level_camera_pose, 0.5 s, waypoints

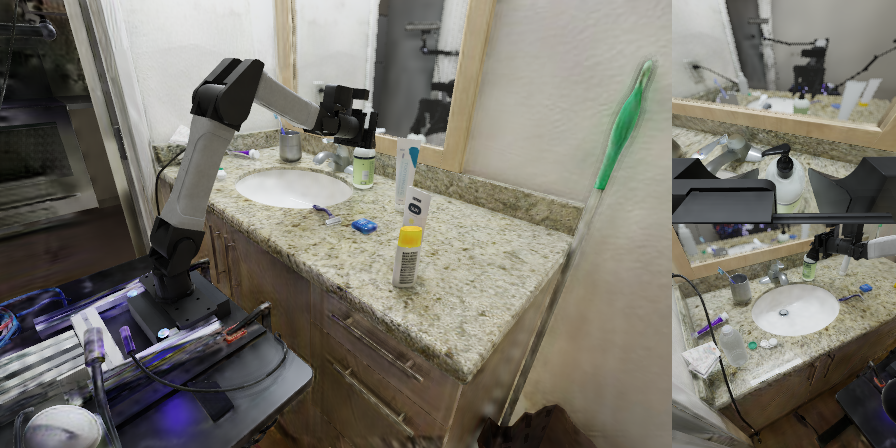R 84 238 1007, 51 21 83, 85 0 -52, 74. Camera 374, 1 45 89, 100 -2 0
R521559502551521583585500448074

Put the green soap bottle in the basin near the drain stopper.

R523559504552523582584500446074
